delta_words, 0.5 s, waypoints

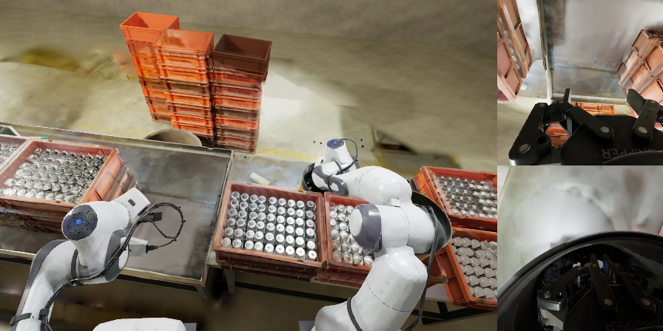R 466 1034 682, 28 96 0, 22 -6 -97, 14. L -334 764 383, -1 87 49, -100 -1 -1, 88. Camera 1126, 2 78 62, 100 -3 0

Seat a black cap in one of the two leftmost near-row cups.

R left 30 up 161 near 18 cw 9 tipright 2 close 14
